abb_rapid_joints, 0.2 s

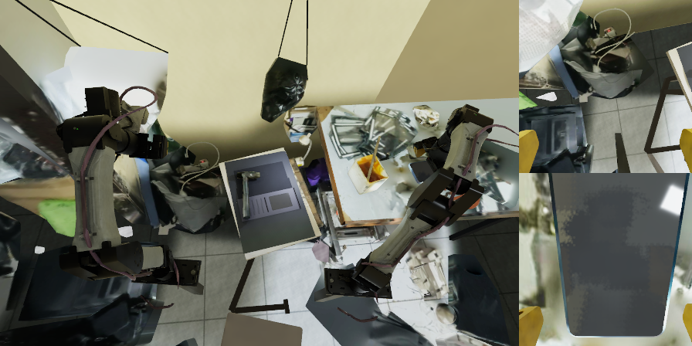R joints -30 121 120 -83 5 44, 361 -534 34, 3 -12 -99, -96 -27 0, 93. L joints 12 77 98 -83 5 11, 277 354 184, 47 1 -88, -1 -100 -1, 94. Camera -126 22 804, 48 1 -88, 6 -100 2
T_ROB_R: MoveAbsJ [-29.6,121.5,119.7,-83.3,5.1,44.5], vmax, fine, tool0;
T_ROB_R: g_MoveTo 93.0;
T_ROB_L: MoveAbsJ [12.3,77.1,97.9,-83.0,5.3,11.5], vmax, fine, tool0;
T_ROB_L: g_MoveTo 94.4;

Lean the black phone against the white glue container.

T_ROB_R: MoveAbsJ [-29.8,120.6,116.7,-80.9,5.9,45.2], vmax, fine, tool0;
T_ROB_R: g_MoveTo 94.4;
